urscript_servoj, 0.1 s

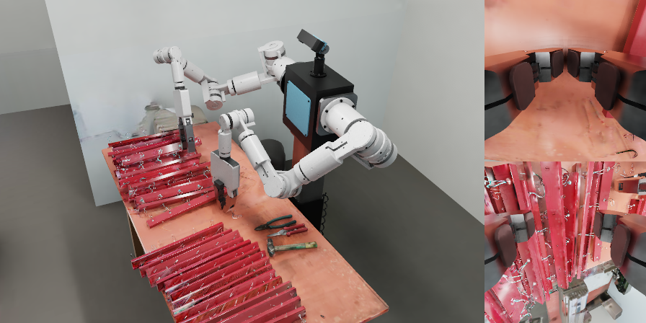R joints 164 -74 67 66 -117 119 -149, 514 -255 176, 3 43 -90, -2 90 43, 100. L joints -132 -111 155 -85 -32 118 -99, 430 39 10, 2 1 -100, 30 -95 -1, 20. Camera 871 1474 1298, -28 -78 -56, -94 34 0
servoj([2.8538, -1.2912, 1.1693, 1.1510, -2.0357, 2.0773, -2.6036]) # right
rq_move(1) # right
servoj([-2.3034, -1.9347, 2.7029, -1.4920, -0.5633, 2.0549, -1.7254]) # left
rq_move(204) # left

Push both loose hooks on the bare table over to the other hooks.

servoj([2.8520, -1.2947, 1.1684, 1.1545, -2.0333, 2.0795, -2.6024]) # right
rq_move(0) # right
servoj([-2.2962, -1.9330, 2.7110, -1.5117, -0.5758, 2.0653, -1.7654]) # left
rq_move(190) # left
